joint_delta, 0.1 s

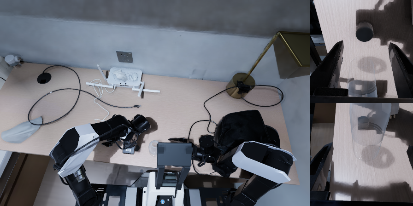R joints 49 95 -14 -64 24 -22, 189 -22 108, 19 93 -33, 98 -20 0, 89. L joints -46 98 -69 50 12 -130, 215 152 82, 0 -1 -100, 100 -10 0, 54. Camera 37 48 902, 44 0 -90, 1 -100 1

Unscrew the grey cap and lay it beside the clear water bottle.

R500500496511498496501 L500500500500500500501
